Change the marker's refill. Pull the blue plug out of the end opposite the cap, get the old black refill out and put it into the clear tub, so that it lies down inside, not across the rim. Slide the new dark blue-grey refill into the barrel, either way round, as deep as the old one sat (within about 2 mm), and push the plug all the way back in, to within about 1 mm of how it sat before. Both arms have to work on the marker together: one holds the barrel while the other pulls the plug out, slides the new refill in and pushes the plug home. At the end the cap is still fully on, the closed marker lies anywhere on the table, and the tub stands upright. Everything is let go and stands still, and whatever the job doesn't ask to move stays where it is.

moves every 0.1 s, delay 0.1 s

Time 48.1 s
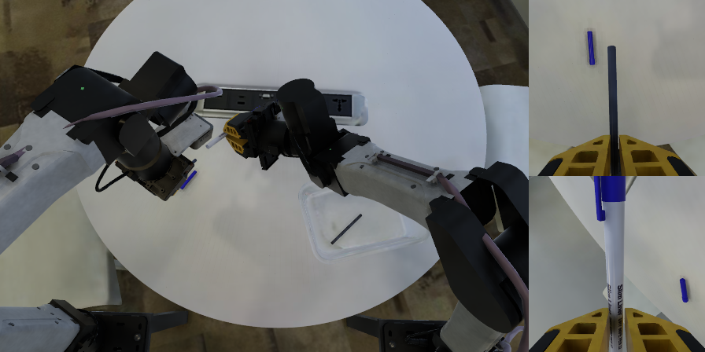C572 R481656323418547532519576438008 L460643297500600504580502439004

L511492511504500497497
L512492512504501497497
L510490510504501497497
L510489510504501497497
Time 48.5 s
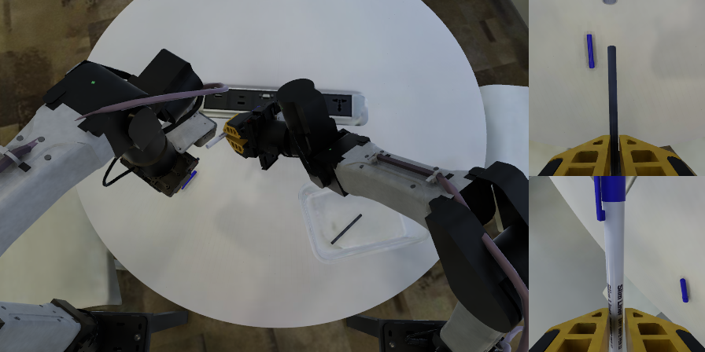C572 R481656324418547532519576438008 L461644298499600502580502440004

L509488509505500497497
L509488508505500497497
L508488508504501497497
L508488508504501497497
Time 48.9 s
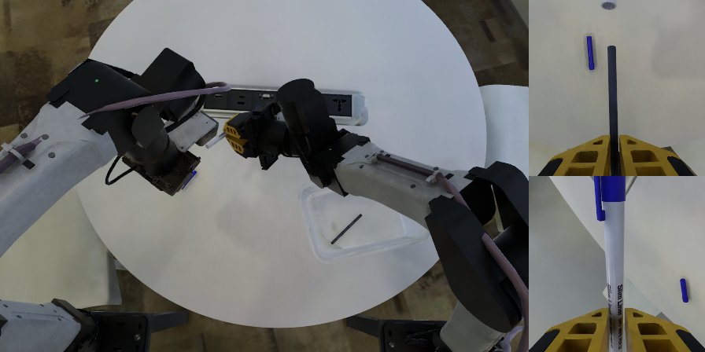C572 R481656324418547532519576438008 L462643298499600503580502439004

L506491506503500497497
L503496502
L502498501
L502498501
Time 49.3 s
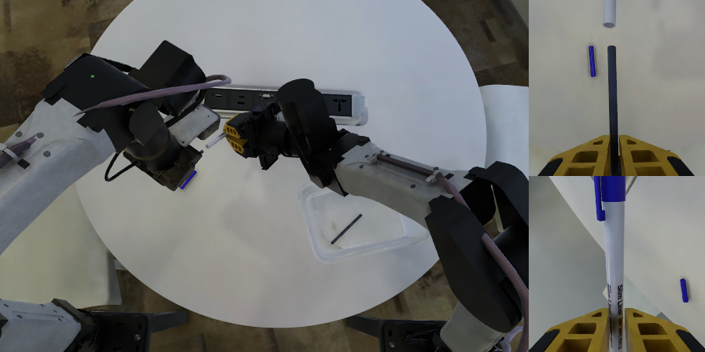C572 R481656324418547532519576438008 L463641300501600505580502439004

L502498501
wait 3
L501501501
L502502503500498500497
L503503504
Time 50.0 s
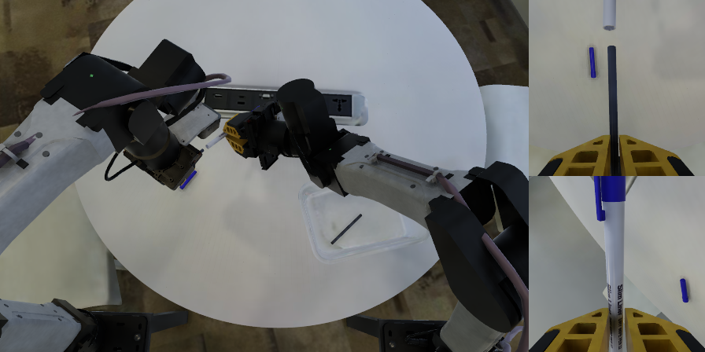C572 R481656324418547532519576438008 L463641300502600506580502440004

L504504505
L503504505
L503504505
L503503504
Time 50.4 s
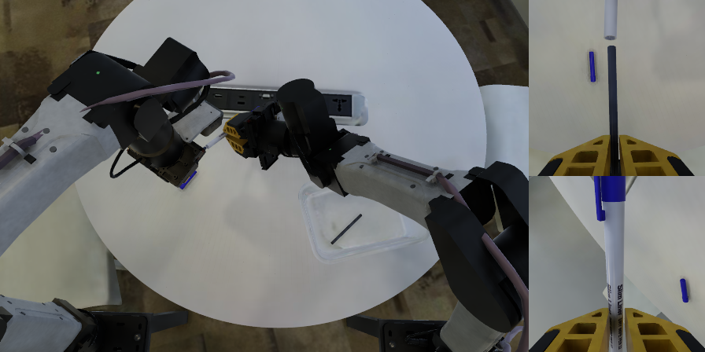C572 R481656324418547532519576438008 L464642301502600506580502441004

L502503504
L501503503
L501502502
L500502501
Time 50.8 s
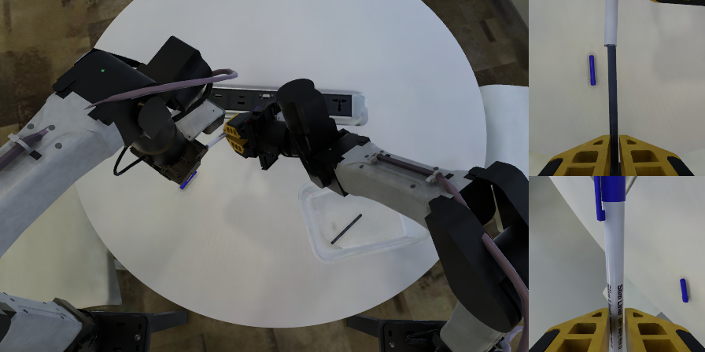C572 R481656324418547532519576438008 L465642302502600506581502441004

L500502501
L500502501
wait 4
L499501500500499500497
L499502500500498500497
L499502499
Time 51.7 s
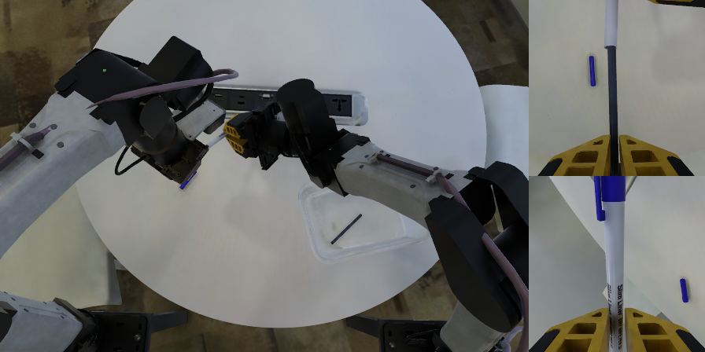C572 R481656324418547532519576438008 L465643302502600506581502441004

L499503499
L499503499
L500504500
L500504500
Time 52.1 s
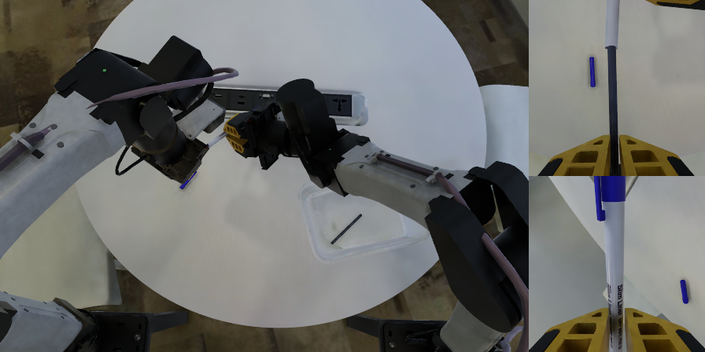C572 R481657324418547533519576438008 L465643303502600506582502442004

L500504500
L500504499
L500503499
L499503499
R500499499 L499503499
R499498499 L499503499
R499498498 L499503499
R499498498 L499502499
R499497498 L499502499
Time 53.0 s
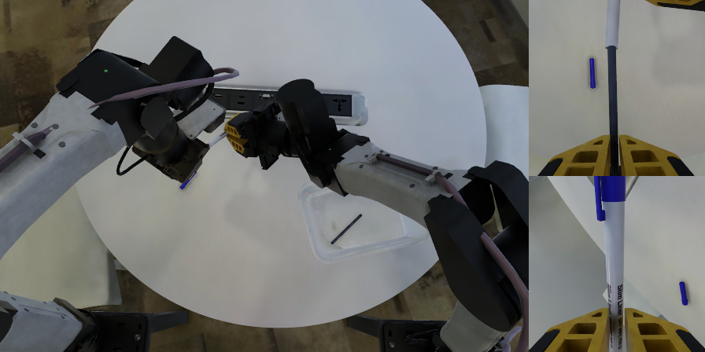C572 R481657324418547533519576438008 L465643303502600506582502442004

R499498498 L499502499
R499498498
R499498499
R499498499
L499498499
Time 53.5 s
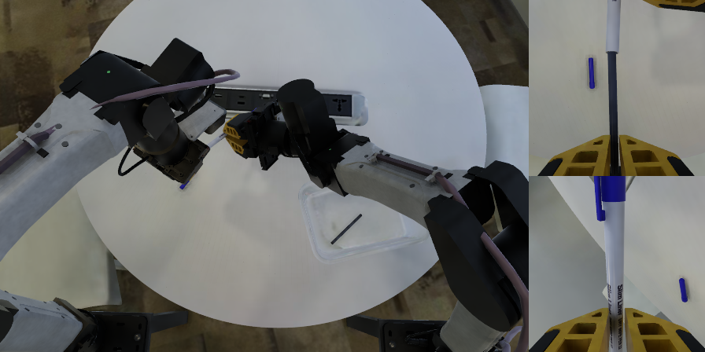C572 R481657323417547531519576438008 L465644303502600506582502442004

R501499502 L499498499
R502499502 L499498499
R501499502 L498497497
R501499502 L496496495
R502499502 L497494496
R502499503 L497493497
R503499504 L499493499
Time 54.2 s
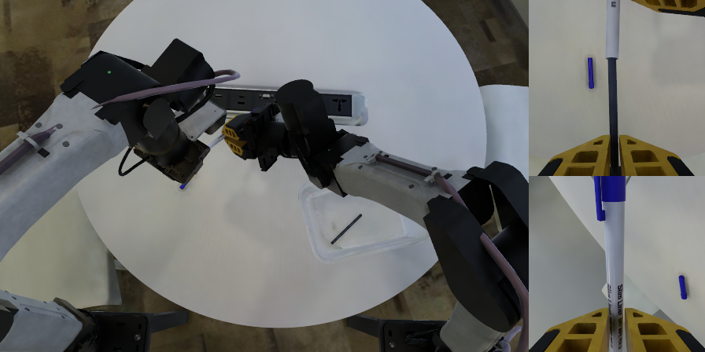C572 R480657323417546531519576438008 L465644303502600505582502442004

R502499503 L500494501
R502499503 L500494501
R502499502 L500494501
R501499502 L500494501
R501499501 L500494501
L500494501
L501494501
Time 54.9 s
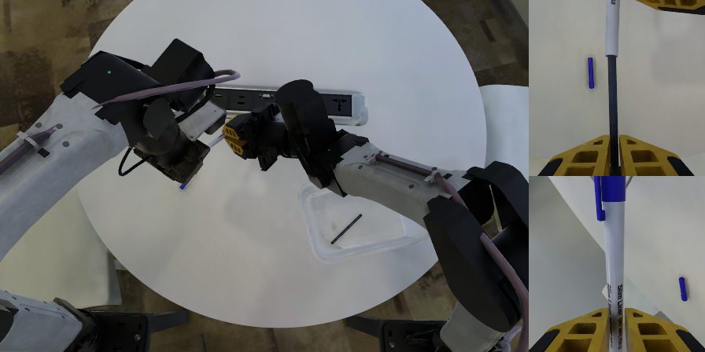C572 R480657323417547531519576438008 L465644303502600505582502442004

L501495502
L501495502
L501496502
L501497501
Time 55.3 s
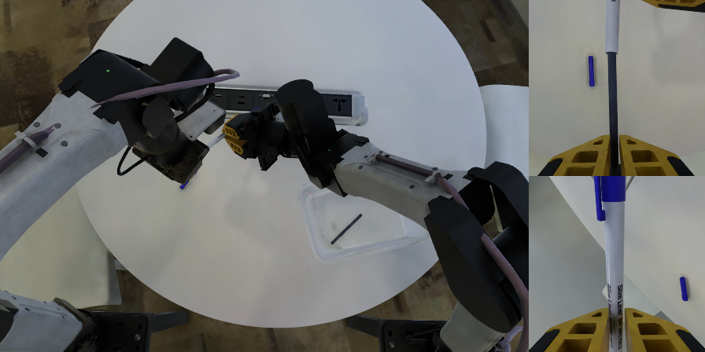C572 R480656323417546531519576438008 L465644303501600505582502442004

L501498501
L500498500
L500498500
L500498500
L500498500
L501498500
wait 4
L501500505500503498497
L503502509499505497497
L508505514499506498497
R500502500 L513510519499505498497
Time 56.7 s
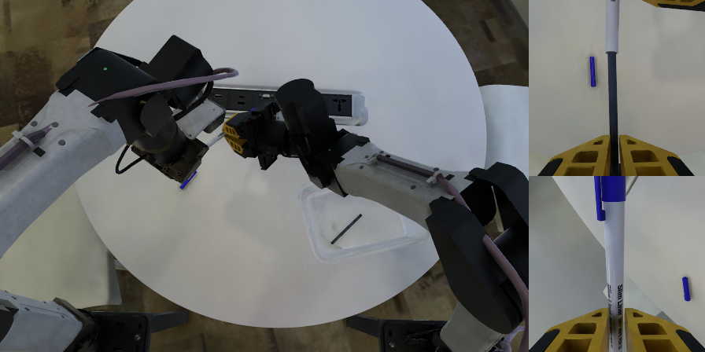C572 R481655324417546533518577439008 L465643303502600506581502441004

R500504499 L517515522498504498497
R497504496 L519518523498503498497
R497503496 L515516517499502498497
R497503495 L510512510
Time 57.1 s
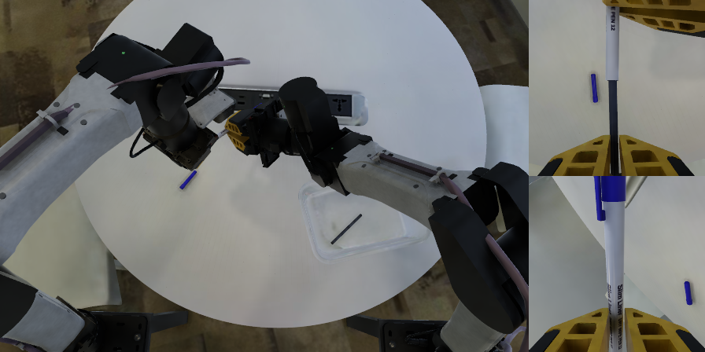C572 R482656325418546534518577438008 L468645309502600505579501439004

R497502496 L507509506
R497502496 L507509506
R497502496 L507509506
R497503496 L506509506
R497502496 L505508505
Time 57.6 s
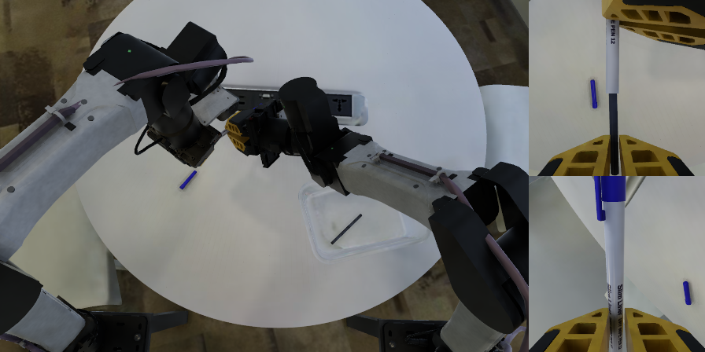C572 R482656325418547534518577438008 L470646310503600505579501438004

R497502497 L503505502
R500503500 L501503500498501500514
R502503503 L500501499499501500513
R503502504 L499502498499500500509
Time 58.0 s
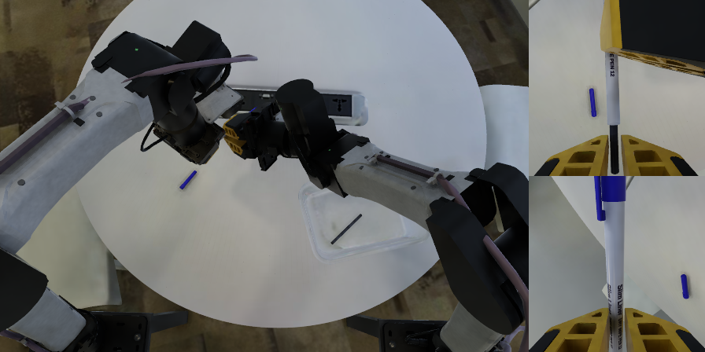C572 R480656322417546531520576438008 L471647312505600506578500438012

R504498506 L497505496
R504497506 L496505496
R504497506 L496504496
R503497505 L487501485
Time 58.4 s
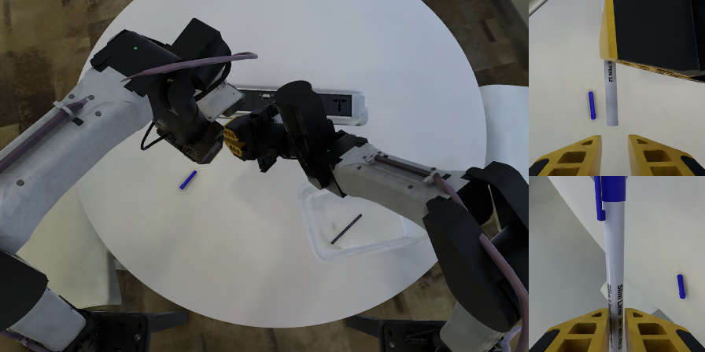C572 R480657322417547530520576438008 L472646312506600506578500438016

R502497504 L477499474499500501500
R502497503 L478495476
R501497503 L480500487510500494506
R501497502 L481515492516499490506
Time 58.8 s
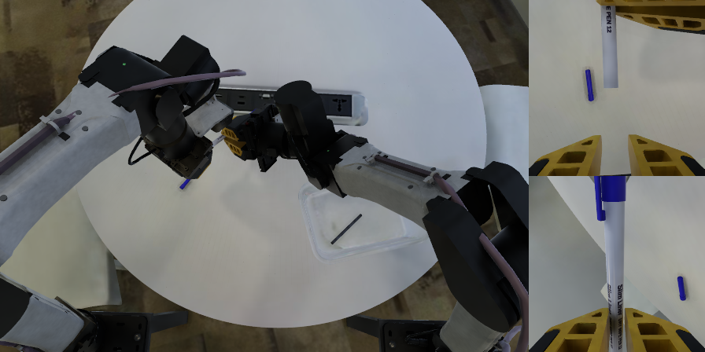C572 R480657323417547531520576438008 L467648306505600505578500438018

R501497502 L480518489511499493500
R501497501 L480522487509500494507
R501497501 L484523493511500492507
R501497501 L482525490510500493500
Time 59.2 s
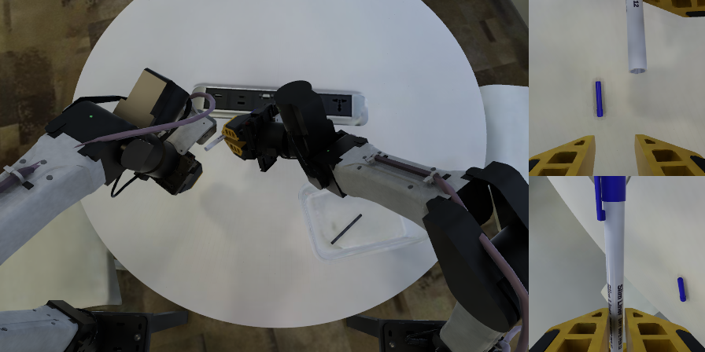C572 R480657323418547531520576438008 L462656305515596522579501439027

R501497501 L487515491506501496500
R501497501 L490511492506501496506
R500497501 L492510495507501495506
R500497500 L491511494506500496500
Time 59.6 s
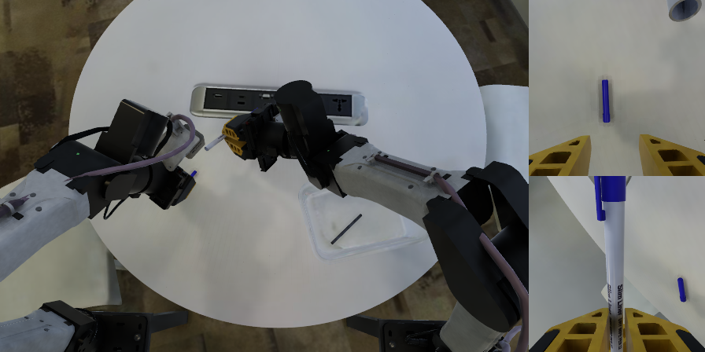C572 R480657323418547531520576438008 L458662304521593530579502439032

R500497500 L492510494505500497500
R500497500 L493508495504500497500
R500498500 L493506495504500497500
R500498500 L494506496504500497500
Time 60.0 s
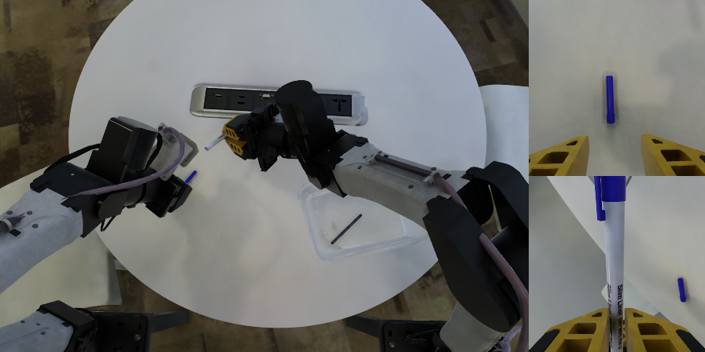C572 R480657323418547531520576438008 L456666303524590535580502439033

R500498500 L495506496504501497500
R500498500 L495506496503500497500
R500498500 L496503496
L497500496
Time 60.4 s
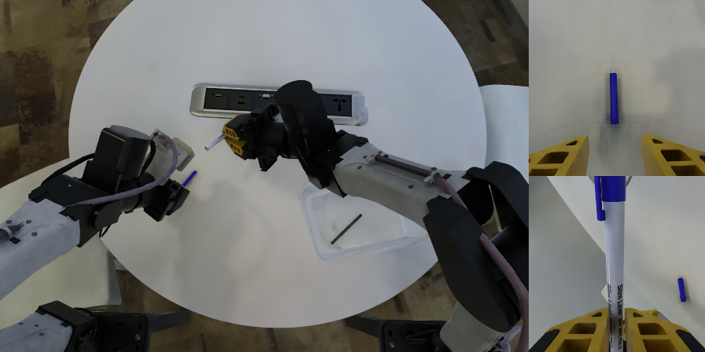C572 R480657323418547531520576438008 L455669303527588538580502440034

L498498498
L498498498
L498498498
L498498498
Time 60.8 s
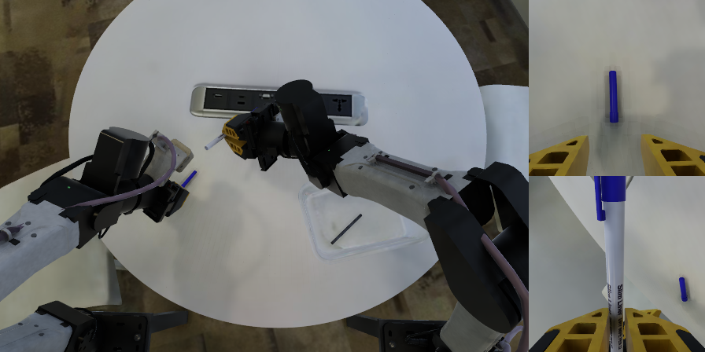C572 R480657323417547532519576438008 L454669302527588538580502440034

L499498499
hold
hold
hold
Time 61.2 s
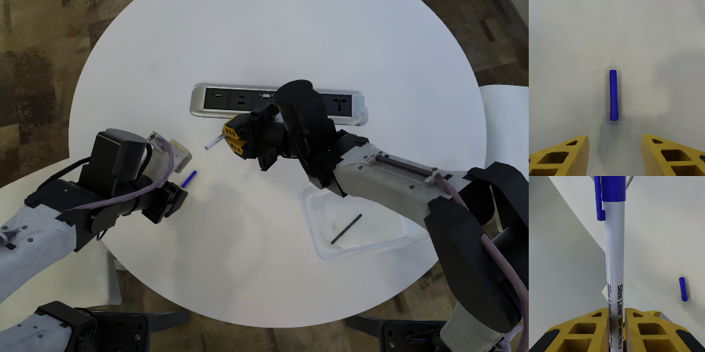C572 R480657323417547532519576438008 L454668302528588539580502440034

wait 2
L501509502
L501516503
L501522501
L500524498496500503500
L500521498496500503494
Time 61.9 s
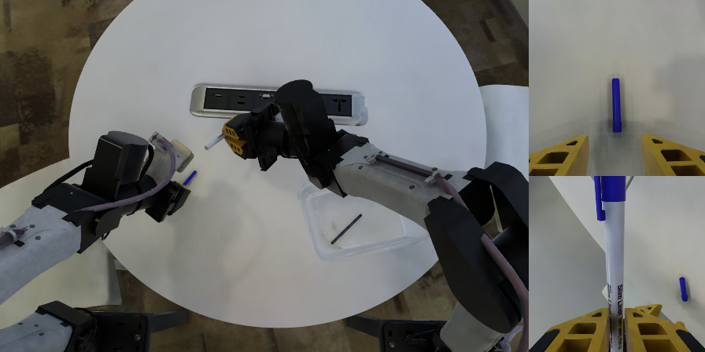C572 R480657323417547532519576438008 L455671304529586542580503440034

L500518499497500502494
L500517499498500502500
L499515497497500502500
L499515497497500502500
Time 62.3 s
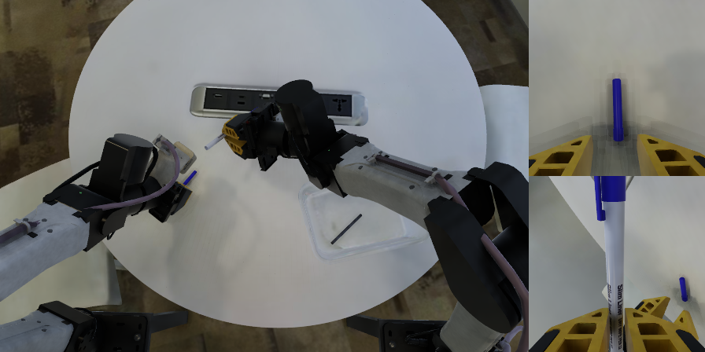C572 R480657323417547532519576438008 L455675304529586542580503440028

L500515498497500502500
L500515497497500502500
L500512496497500502500
L500509496497500502500
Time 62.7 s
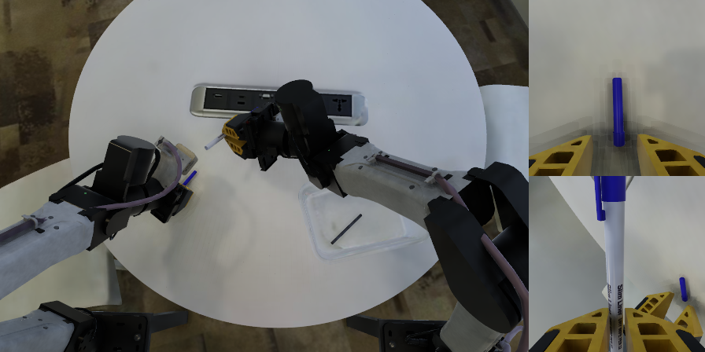C572 R480656323417547532519576438008 L455677305529586542580503440028

L499508497497500502500
L499508498498500502500
L500508498498500502500
L500506498
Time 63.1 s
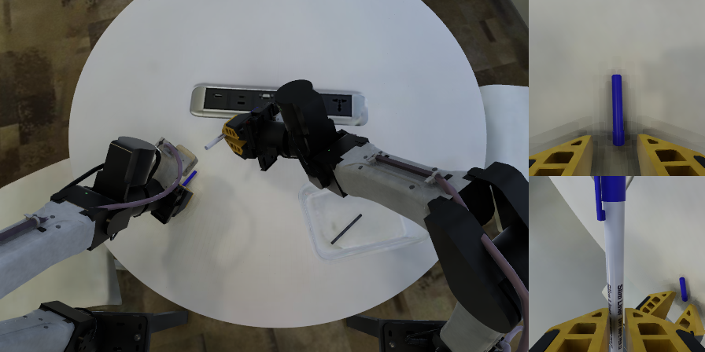C572 R480656323417547532519576438008 L455678304528587541580502440028

L499503499
L499502499
L499502499
L500502499
L500502499
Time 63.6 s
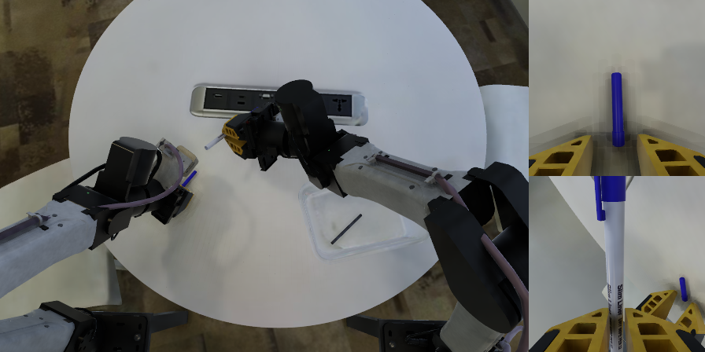C572 R480656323417547532519576438008 L455679304528587540580503440028

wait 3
L499502499
hold
hold
L499501499499500500472
L499501499499500500472
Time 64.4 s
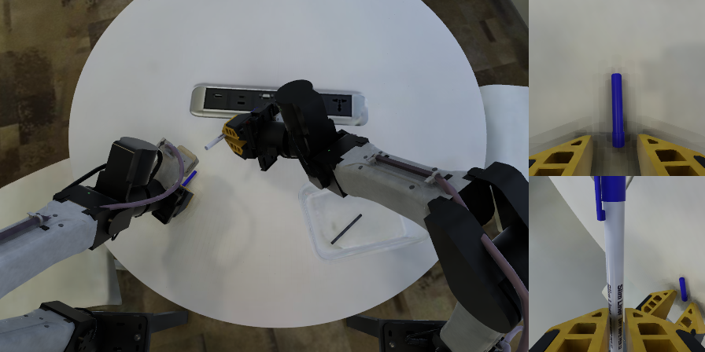C572 R480657323417547532519576438008 L455679304528587541580503440018

L499502498499500500492
L499501498499500501494
L499501498499500501494
L499501498499500500494
L500482497495500503494
L501464496492500506494
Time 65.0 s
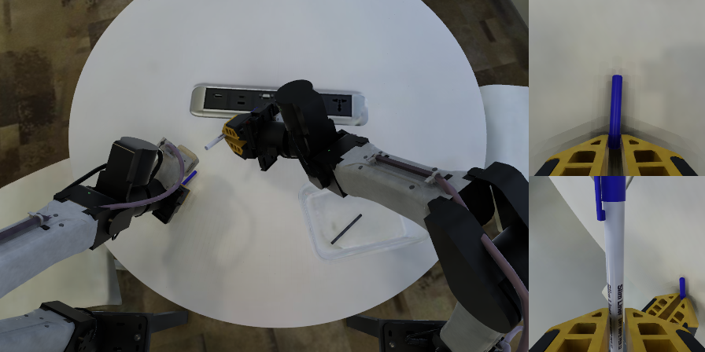C572 R480657323417547532519576438008 L455679304527588539580503439007

L507446499492500507494
L513432508496500506494
L518423516499500505495
L518424515498500505494
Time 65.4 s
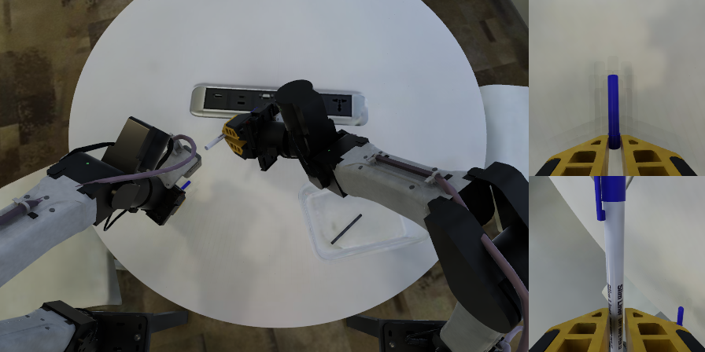C572 R480657323417547532519576438008 L455668297514597518578500437007

L517431511496500506495
L516436508494500507495
L515452511498499504494
L515468516502499500494
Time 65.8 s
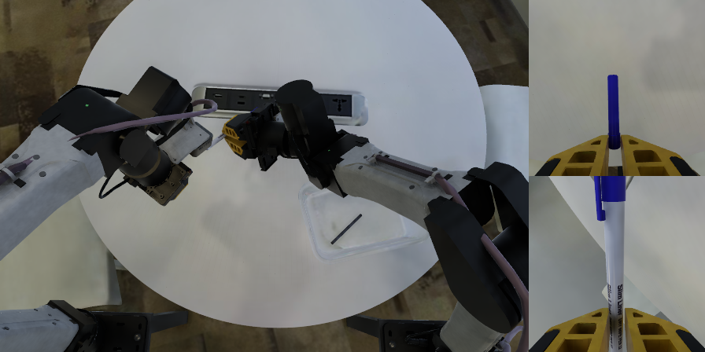C572 R480657323417547532519576438008 L460648298503600506577501436007

L510480513503498499494
L508486511503499498494
L508488511504499498494
L508489511504499498494
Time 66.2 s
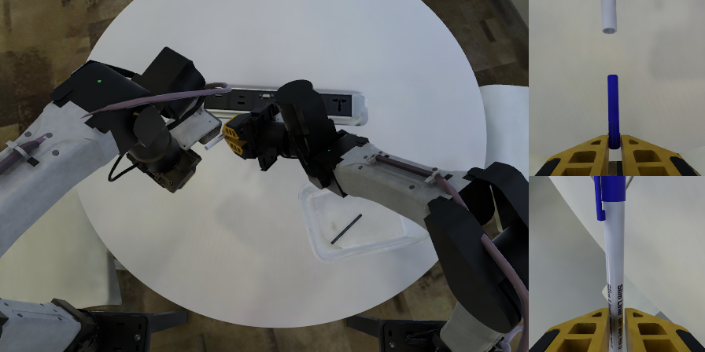C572 R480657323417547532519576438008 L462646300501600504577502436007

L508489512504499497494
L507488511504499497494
L506487509504500497494
L505486507504500497494
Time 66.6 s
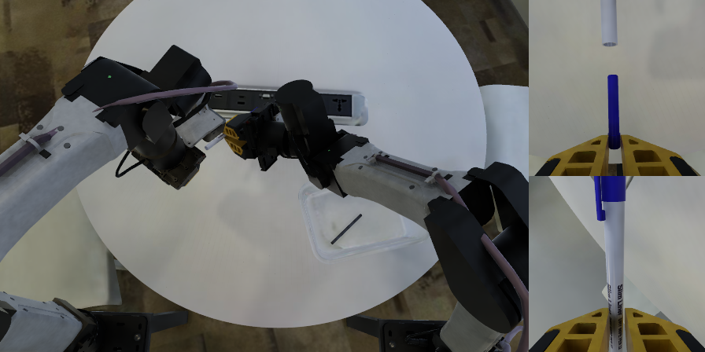C572 R480657323417547532519576438008 L463647302500600504577502436007

L504486507504500497494
L504486507504499497494
L504486507504499497494
L503489505504500497494
